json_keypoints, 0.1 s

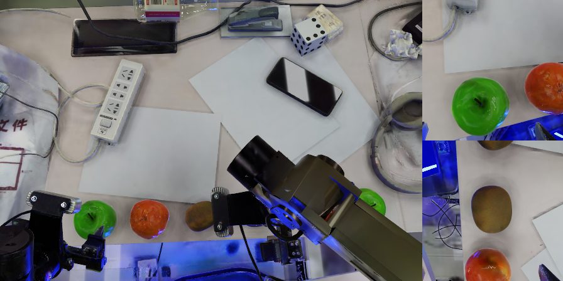R 225 -141 146, 1 1 -100, 100 -8 1, 83. L 260 195 141, 52 -21 -83, -37 -93 1, 83. Camera 189 -33 756, 28 -5 -96, -17 -98 0
{"right": {"points": [223.4, -143.0, 266.0, 173.6, -137.1, 145.4, 276.6, -145.4, 146.7]}, "left": {"points": [197.1, 221.0, 240.4, 240.5, 147.4, 141.5, 278.8, 243.3, 140.9]}}

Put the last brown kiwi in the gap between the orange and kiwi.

{"done": true}
